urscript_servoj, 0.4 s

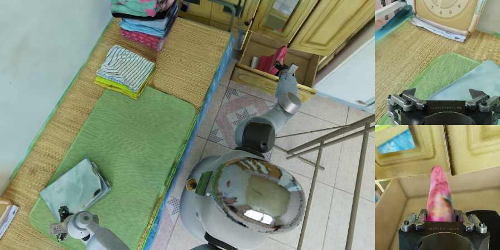R joints -91 45 67 17 87 1 -15, -125 -993 -49, 16 -83 -53, -97 -4 -23, 45. L joints 28 -53 -1 -81 -82 33 -58, 673 409 106, 64 32 -70, 47 -88 2, 103. Camera 144 50 1233, 11 -28 -95, -93 -37 0
servoj([-1.5861, 0.7855, 1.1778, 0.2971, 1.5269, 0.0169, -0.2568]) # right
rq_move(144) # right
servoj([0.4824, -0.9287, -0.0235, -1.4110, -1.4282, 0.5696, -1.0072]) # left
rq_move(0) # left

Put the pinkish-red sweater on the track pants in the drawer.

servoj([-1.4251, 0.7257, 1.1196, 0.0002, 1.4806, 0.0185, -0.4065]) # right
rq_move(61) # right
servoj([0.2874, -1.0406, 0.0546, -1.1177, -1.4014, 0.5367, -0.9997]) # left
